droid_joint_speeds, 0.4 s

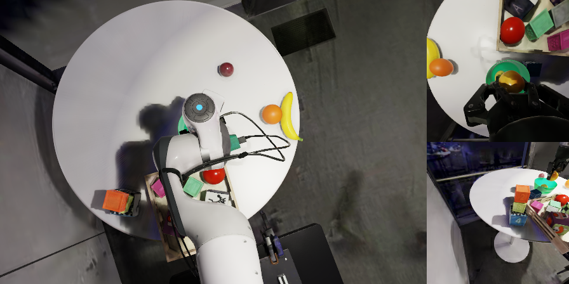R joints 19 24 -22 -106 12 129 -8, 637 -12 128, 0 1 -100, -2 100 1, 59. Camera 471 9 1160, 12 -4 -99, -34 -94 0

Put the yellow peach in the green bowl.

[-0.02, 0.12, 0.03, -0.02, 0.07, 0.13, -0.04, 0.79]
